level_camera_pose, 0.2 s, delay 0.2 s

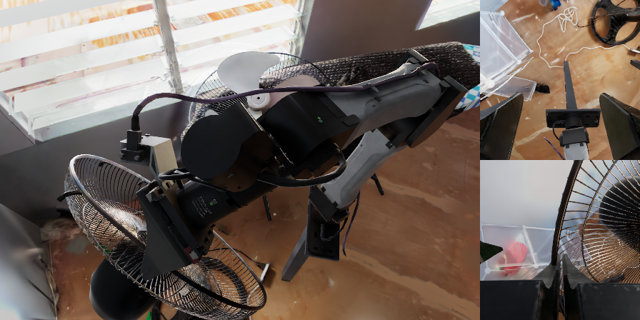R -114 393 88, -84 43 -33, 10 72 68, 2. L -179 450 -317, -43 90 9, 19 0 98, 87. Camera 756, 0 85 52, 100 0 0
R471598272416543467510572568002 L455613171457590509519500598087

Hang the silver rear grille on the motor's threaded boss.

R471600271416543467510573568000
